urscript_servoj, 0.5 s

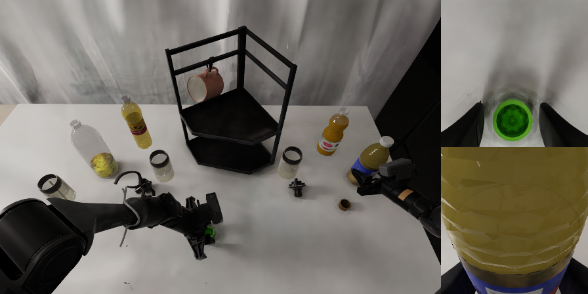R joints -33 123 -52 -69 -58 25, 440 -404 59, 86 34 -38, 37 -93 0, 64. L joints -34 102 -42 -56 21 92, 245 66 17, 11 -41 -91, -96 -28 0, 50. Camera 2 1 717, 62 5 -79, 5 -100 -3
servoj([-0.5826, 2.1407, -0.9130, -1.2093, -1.0192, 0.4440]) # right
rq_move(92) # right
servoj([-0.5982, 1.7860, -0.7246, -0.9695, 0.3706, 1.6015]) # left
rq_move(127) # left

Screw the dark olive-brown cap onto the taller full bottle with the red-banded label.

servoj([-0.5824, 2.1408, -0.9104, -1.2127, -1.0128, 0.4470]) # right
rq_move(194) # right
servoj([-0.6018, 1.7834, -0.7179, -0.9964, 0.3627, 1.6152]) # left
rq_move(158) # left
